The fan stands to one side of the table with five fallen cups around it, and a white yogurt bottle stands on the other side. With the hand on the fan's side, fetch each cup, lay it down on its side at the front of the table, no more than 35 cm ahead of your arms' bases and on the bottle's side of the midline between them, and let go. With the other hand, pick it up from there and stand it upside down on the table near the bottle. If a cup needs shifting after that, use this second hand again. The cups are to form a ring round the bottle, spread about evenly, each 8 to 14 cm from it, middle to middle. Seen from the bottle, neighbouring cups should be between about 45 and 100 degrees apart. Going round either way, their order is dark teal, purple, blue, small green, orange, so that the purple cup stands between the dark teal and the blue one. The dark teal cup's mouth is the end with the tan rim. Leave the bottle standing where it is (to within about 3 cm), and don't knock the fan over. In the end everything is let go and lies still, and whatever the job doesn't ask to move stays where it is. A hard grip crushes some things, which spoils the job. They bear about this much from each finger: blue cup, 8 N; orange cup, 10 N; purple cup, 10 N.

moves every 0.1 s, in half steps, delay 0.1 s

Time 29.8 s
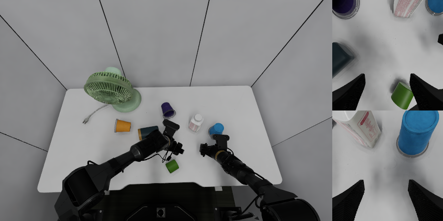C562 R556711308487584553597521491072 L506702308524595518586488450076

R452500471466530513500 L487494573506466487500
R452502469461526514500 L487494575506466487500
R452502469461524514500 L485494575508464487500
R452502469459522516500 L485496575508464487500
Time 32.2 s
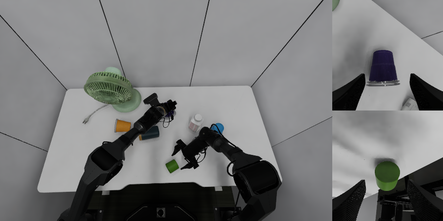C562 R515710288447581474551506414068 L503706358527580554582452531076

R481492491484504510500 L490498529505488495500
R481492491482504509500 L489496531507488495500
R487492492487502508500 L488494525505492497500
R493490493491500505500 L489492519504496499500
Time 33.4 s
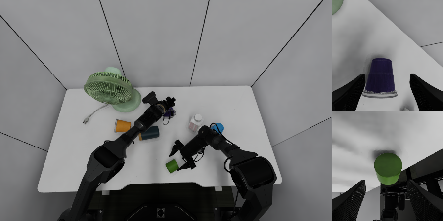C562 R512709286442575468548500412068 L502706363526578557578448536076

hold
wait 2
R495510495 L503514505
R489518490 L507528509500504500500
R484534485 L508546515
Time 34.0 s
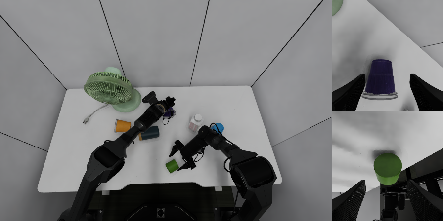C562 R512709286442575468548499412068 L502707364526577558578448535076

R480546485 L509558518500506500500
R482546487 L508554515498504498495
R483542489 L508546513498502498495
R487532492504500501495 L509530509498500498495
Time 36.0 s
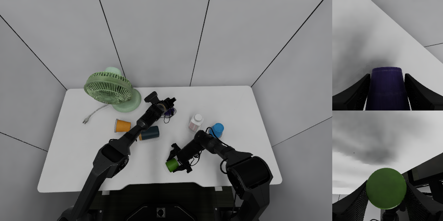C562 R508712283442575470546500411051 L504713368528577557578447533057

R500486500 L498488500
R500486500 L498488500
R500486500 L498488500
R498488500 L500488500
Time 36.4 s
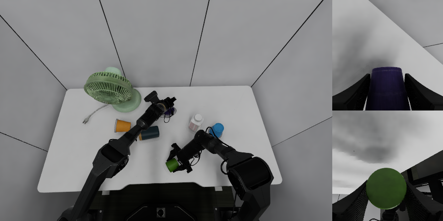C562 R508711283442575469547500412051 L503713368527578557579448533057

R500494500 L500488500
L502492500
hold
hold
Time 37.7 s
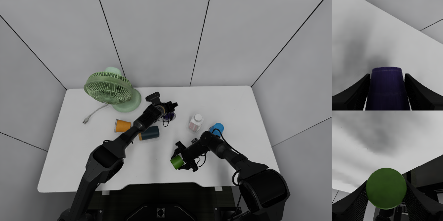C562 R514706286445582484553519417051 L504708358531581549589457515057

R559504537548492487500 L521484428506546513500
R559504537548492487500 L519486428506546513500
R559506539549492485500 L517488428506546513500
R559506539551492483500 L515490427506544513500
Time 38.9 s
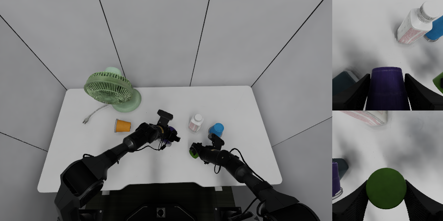C562 R539706302466585541575551457051 L507702322541587527580480443057

R553498538540496463500 L514510423511544510500
R549498536536498459500 L514512423509544507500
R547498535533498456500 L514514421509544507500
R544500533529500454500 L514518421509544507500
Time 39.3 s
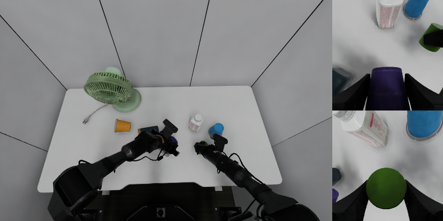C562 R546706307479580557585544470051 L509703310543588521563487424057

R542506529524502451500 L514520421509542507500
R539512522520504448500 L514524423509542507500
R536516519518504448500 L513530425509542505500
R530526517516504450500 L512538435510538503500
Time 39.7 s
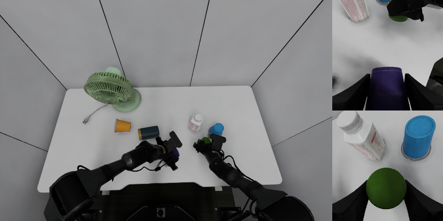C562 R550706312496574567593527476051 L511706297543589514543493410057

R526532514513504453500 L510540447508530503500
R523532511512504461500 L508538461506524503500
R519528509510504473500 L506538477504514503500
R515524506508504485500 L502542486
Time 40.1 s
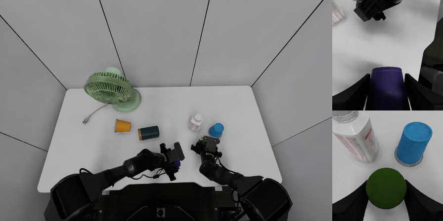C562 R553712314512570570597507477051 L513710290544589510525498403057

R511520506507502491500 L499542492
R510518503505502491500 L497538493
R510518501503502490500 L497536495
R512518502503502492500 L497534495
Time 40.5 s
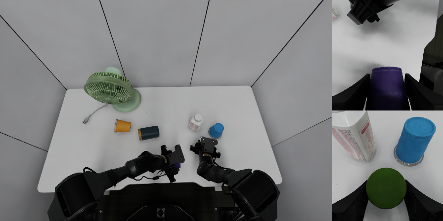C562 R553716314515568572597504476051 L513714289544589509523499403057

R512516504505502493500 L497536495
R510514503505500493500 L497534495
R510506503505500493500 L497528495
R510502501505500493500 L497522495
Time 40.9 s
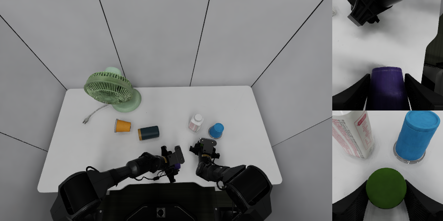C562 R554719314516568571597503475051 L513716289544589509523499403057

R510498501505500495500 L495520495
R510498501505500495500 L495518495
R510498501503500492500 L495518495
R512500500503500492500 L495518495
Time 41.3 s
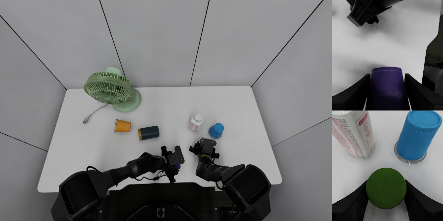C562 R553719315516568572597503476051 L513717289544589509523499403057

R510500500503500494500 L497516495
R508500499 L499510496
L500504498
hold
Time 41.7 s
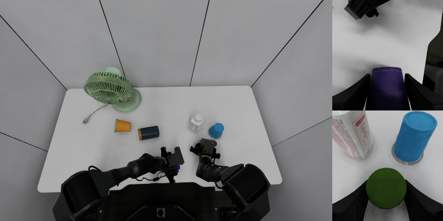C562 R555719315518566573597501476051 L513719288543590509524499403057

hold
hold
R500500500500502500516 L500500500500500500521
R500500500500502500516 L500500500500500500521
R500500500500500500508 L500500500500500500511
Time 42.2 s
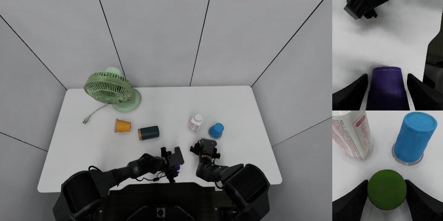C562 R555719315518566573597501476062 L513719288543590509523499403071

hold
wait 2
R500500500500500500510 L496486499500500500510
R500500500500500500510 L490474499500500500511
R496486487500500500505 L484456496498500500506
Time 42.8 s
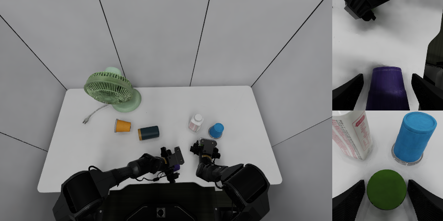C562 R555719315518566573597501476073 L513719288543590509524498403084

R492474474 L481440493
R492452460499500506500 L478434499
R495440453498500512500 L475434502
R492442448494500525500 L471438516498502502500
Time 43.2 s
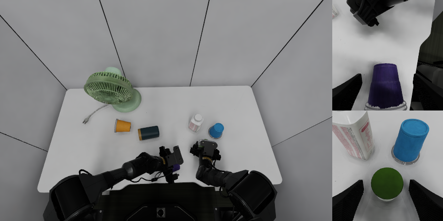C562 R554713311517565574597502475075 L511711287544590508523498403087

R488450446492500537500 L470438528
R479470450487500545500 L466446539499502504500
R474484456485500548500 L463454545
R473498464481502548500 L460466551501504506495
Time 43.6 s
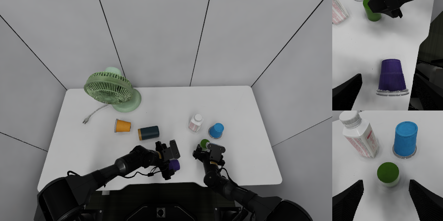C562 R552705303505569572594521474075 L506703291543590507524496403087

R471506467480504550500 L458472552501504506495
R468510471476506549500 L457478554501504508495
R464512472475508549500 L457486554501504508495
R461510474473506545500 L457494554501504508495
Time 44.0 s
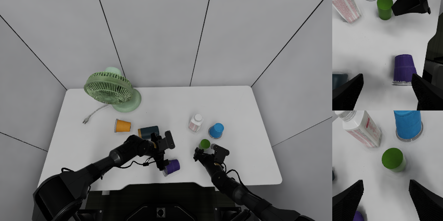C562 R548706298489576564585541466075 L501699299540591507524497403081

R459508478471508544500 L456502552501506508495
R458502484471508542500 L456506552500506510500
R456500485469510542500 L458506552500506510500
R456500483464510541500 L458508552499504508500
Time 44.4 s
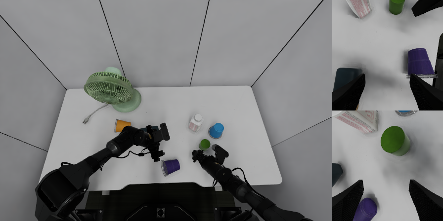C562 R542708295475581554572553455075 L495699308537593507522498403076

R456500481460508537500 L456510552499504508500
R459500478458508534500 L456514552499506508500
R461500478459510532500 L456514550499506508500
R461496480457510530500 L456516548499506508500
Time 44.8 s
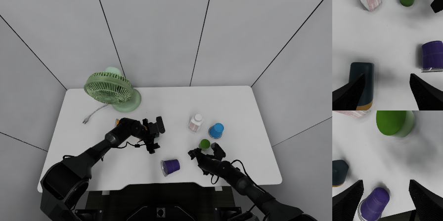C562 R536708292462584539557555439075 L489702316534594506521498402076

R461494480457510528500 L456518548499504508500
R463492480456510526500 L457522546497504508500
R463492480454510525500 L457526544497506508500
R463490480454510525500 L455528542497506508500
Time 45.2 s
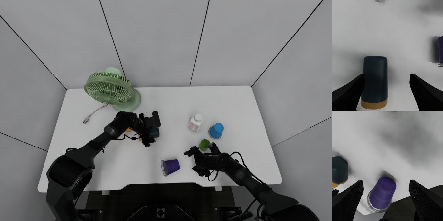C562 R529707289452584524544547424075 L483705325532595505520499402076

R463488480452510523500 L456530538497506508500
R474490486467506517500 L468520526497504506500
R472490486465506517500 L480508513
R470490487463506519500 L487500504
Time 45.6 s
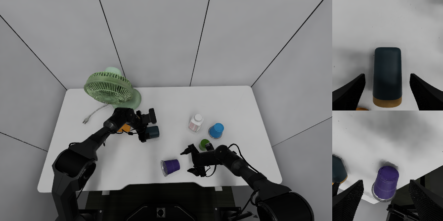C562 R524706287444582509535533413075 L478710330529596504519498402076

R463488488457510520500 L492496501
R463488490459510518500 L492496501
R469488491465508517500 L492496501
R473488494472506514500 L492496501
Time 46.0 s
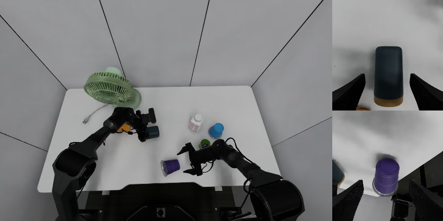C562 R519706286438578496529518406075 L477710331529596503519498402076

R475488494474506514500 L494498499
R476490498476506513500 L496500501
R476490496476504513500
R476490496478504513500
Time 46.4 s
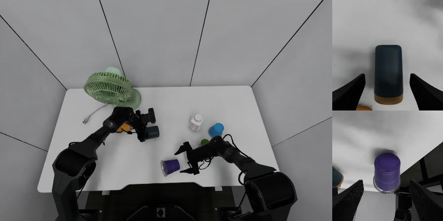C562 R516706286434574489525507403075 L477710331528596503518497402076

R482488495482502509500
R488488496489502508500
R492488497493500507500
R495488495495500505500
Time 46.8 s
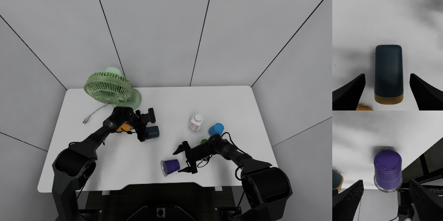C562 R514706286432572485523502403075 L477710331528596503518497402076

R495488495495500505500
R495488495495498505500
R496490497495500505500
R498494500
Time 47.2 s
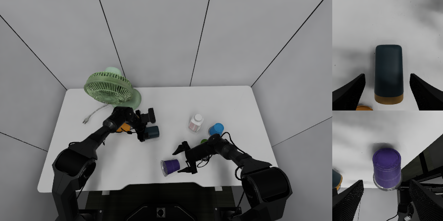C562 R513705286431571484523501403075 L476710331528596503518497402076

hold
hold
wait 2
R490512497500496500500 L504512499
R479522493 L507524497
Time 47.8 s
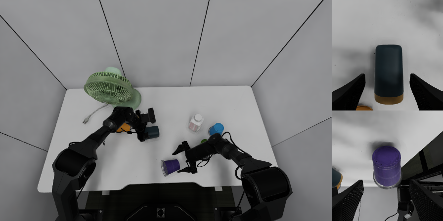C562 R513705286430570483523500403075 L476710331528596503518497402076

R469540491502494498500 L509540497
R465552491504492499500 L510552500
R471556494504494499500 L512550500
R477552494506496499500 L514544498
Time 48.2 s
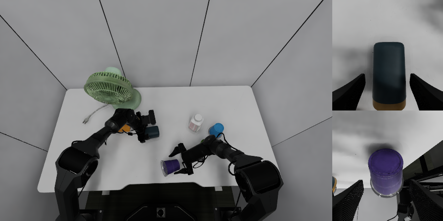C562 R509711284430569480525498403075 L476716331527596502518497402076

R484540496507498497495 L515530496501498496495
R491530495505498497495 L515522496501498496495
R497522493503498496495 L512514498500498498495
R499518494 L510510498
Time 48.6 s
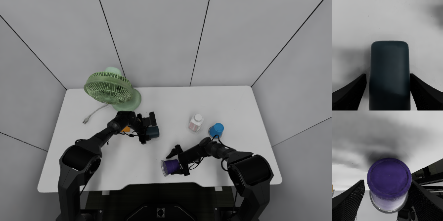C562 R506716284430569481525499403071 L477721331528596502518497402071

R499514494503498496495 L511508496500500498495
R499512494 L510504498502500498495
R501510494505498497495 L510504498502500498495
R501510494 L510504498
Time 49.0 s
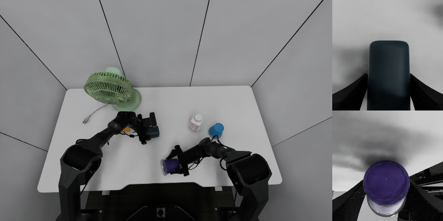C562 R506717284430569481525499403065 L477722331528596502518496402064

R501510492503498496495 L509504497500500498495
R501510492503498496495 L507504497500500498495
R501496494502498498495 L505492497500500500495
R503482494 L503478496500500500495
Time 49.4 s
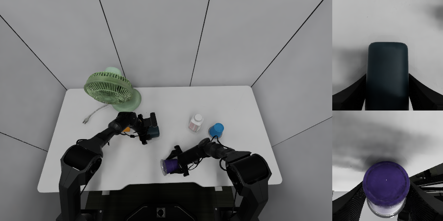C562 R505717284430569482525499403061 L478722331528596502518497402061

R503458496 L502454498500500500495
R502436498500498498508 L500430500500500500508
R500448498 L498436502
R498466498 L499454504
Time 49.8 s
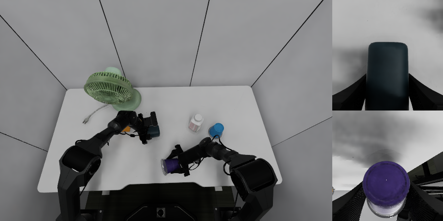C562 R506712284431570482525500403061 L479718330528596502518497402061

R496482497 L498474502
R496486499 L498482502
R496486499 L498482502
R496486499 L498482502
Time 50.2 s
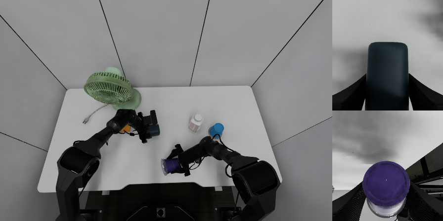C562 R506711284432571482525499403061 L479715330529596502518497402061

R498488500 L500482502
R498492500 L499488504
L500494502
hold
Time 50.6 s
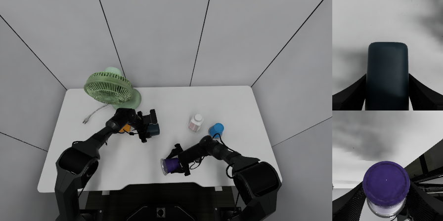C562 R506709283431570481526500403061 L478713331528596502518497402061

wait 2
R510492512510496500500 L505498495
R521484521518490499500 L510496487
R537474538531482499500 L517492478
R549468548538476500500 L520494473500498500500
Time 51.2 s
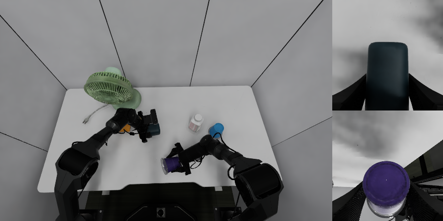C562 R507707285432571483529505405061 L479712330529596503518498402061

R555466553543474498500 L521496469
R557464553545472497500 L521496469
R555464553545472497500 L520496473500496500500
R556462555545472497500 L520496475
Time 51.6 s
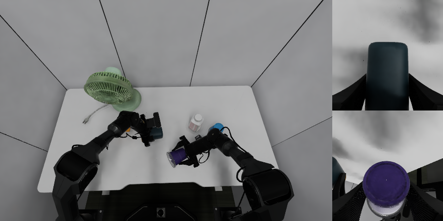C562 R515701293434575489543526413061 L483710324528596502518496402061

R556462555543472494500 L522498475
R558460555543472494500 L522500473
R558460555543472494500 L522500473
R558460555545472495500 L522500473502496500500
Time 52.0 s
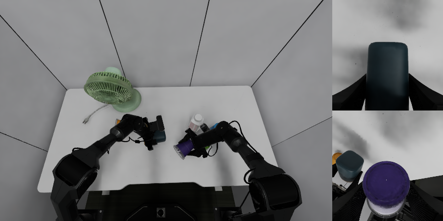C562 R523695302437577497556543430061 L487709319528596501519496402061

R556460555546472493500 L522500475
R556460557546472493500 L522500475
R556460557544472490500 L520502475
R558460559544472490500 L520502473
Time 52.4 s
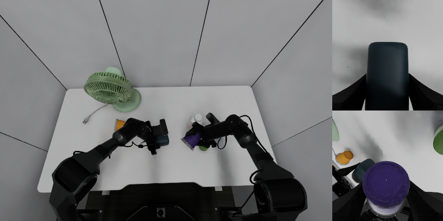C562 R532689311439579506567556452061 L490708314528596502520496402061

R556460559544472490500 L522502473
R556462559544472490500 L522502473502496500500
R556466561544470490500 L522504473
R553470563544470490500 L520504473
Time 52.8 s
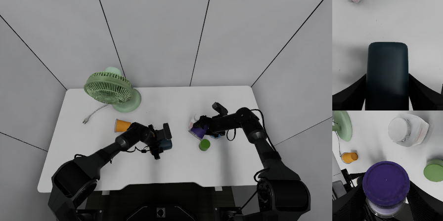C562 R540681321440579516575562477061 L494708309527596502520496402061

R553476563542470490500 L522504473
R551478564542470490500 L522504475
R547484568542470492500 L522504475
R542488569542470492500 L522506475
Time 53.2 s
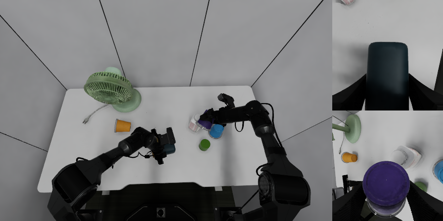C562 R548677331441577524580560505061 L497708304527596502521496402061

R538498572542470492500 L522506473504496499500
R533504576542470492500 L522508473
R531514577541470494500 L522508473
R529520579541470494500 L522508475
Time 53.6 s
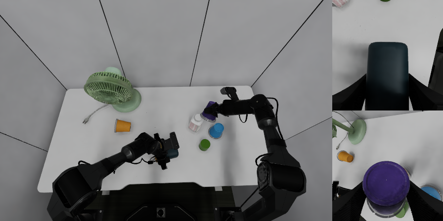C562 R554676342439574530579552532061 L501708299527596503522497402061

R527528579541470494500 L520510475
R525534579544470492500 L522510475
R519544576544470492500 L522514475
R517550573544470492500 L522516475
